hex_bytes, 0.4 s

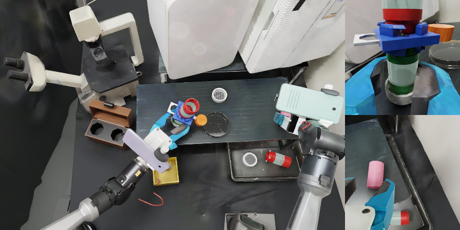R 382 693 281, 30 79 53, 93 -13 -34, 54. L 26 711 300, 65 8 75, 72 24 -65, 33. Camera 910, 0 92 40, 100 0 0

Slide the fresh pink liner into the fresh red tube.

7FB8058038008008009167D37718E67A37A0960FFF
